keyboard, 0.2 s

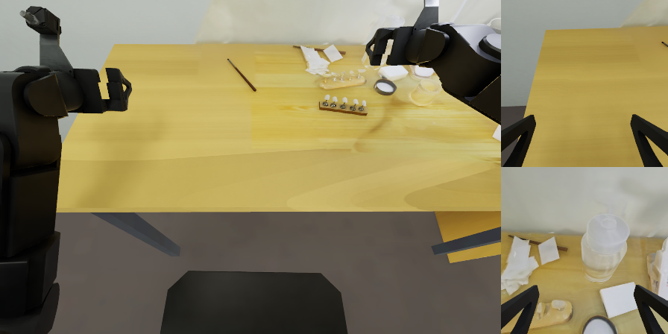R 324 296 494, -6 53 85, 100 0 7, 97. L -281 290 346, 1 58 82, 100 0 -2, 99. Base. Camera 386, 1 86 51, 100 -1 0

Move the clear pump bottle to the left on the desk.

R> d3 r2 i1 z2
